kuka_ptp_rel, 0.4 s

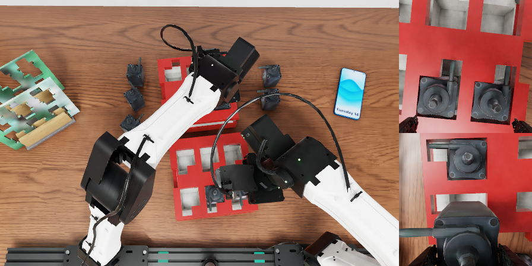R joints 37 72 57 -65 -13 -58, 159 -82 155, -1 27 -96, 99 11 1, 42. L joints -38 118 103 -58 -16 -47, 395 -1 147, 39 6 -92, 18 -98 2, 62. Camera 31 31 903, 32 0 -95, -1 -100 0

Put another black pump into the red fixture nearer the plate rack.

R: PTP_REL {A1 0.07, A2 -0.06, A3 0.27, A4 -0.21, A5 0.00, A6 0.08}
R: GRIP(0.0)
L: PTP_REL {A1 4.70, A2 -6.78, A3 -9.25, A4 1.69, A5 -0.75, A6 0.03}
L: GRIP(62.4)
